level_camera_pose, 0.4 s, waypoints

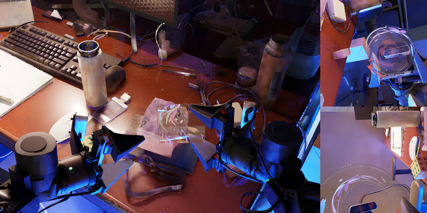R 65 500 497, -73 4 68, 3 100 -3, 77. L -50 521 440, 83 16 54, 28 -95 -15, 87. Camera 719, 0 68 74, 100 0 0
R516625374427504568503600497077 L487630360583516554528405485087

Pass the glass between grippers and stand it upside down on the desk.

R517622375428499570500600501061 L487621360570499571499400499088
